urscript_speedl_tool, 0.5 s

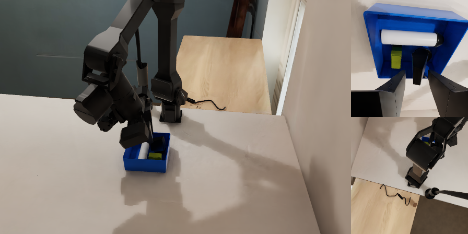R -63 507 645, 40 91 8, -4 -7 100, 29. Camera 581, 0 57 82, 100 0 0

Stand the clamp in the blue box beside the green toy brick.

speedl(in_tool([-0.032, 0.009, -0.135, 0.08, 0.47, 0.01]), a=5)
rq_move(121)
